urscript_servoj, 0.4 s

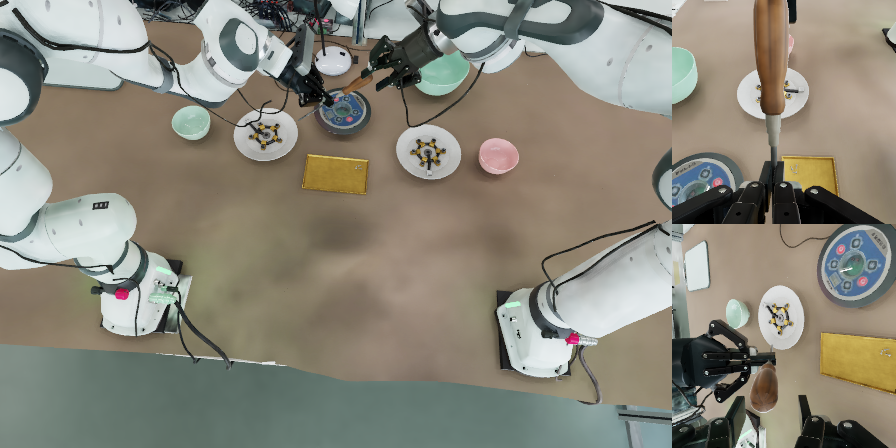R joints 39 1 -1 -119 52 135 4, 442 -44 363, -3 69 -73, 1 -73 -69, 49. L joints 22 11 -64 -127 -55 151 96, 449 63 274, 1 -71 -71, -100 -2 0, 5. Camera -230 -12 1044, 40 3 -92, 9 -100 1
servoj([0.6802, 0.0132, -0.0192, -2.0707, 0.9101, 2.3529, 0.0746]) # right
rq_move(114) # right
servoj([0.3820, 0.1965, -1.1108, -2.2174, -0.9602, 2.6415, 1.6790]) # left
rq_move(239) # left

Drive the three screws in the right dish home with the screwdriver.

servoj([0.6877, 0.0724, -0.0073, -2.0351, 0.9774, 2.3867, 0.0224]) # right
rq_move(116) # right
rq_move(254) # left
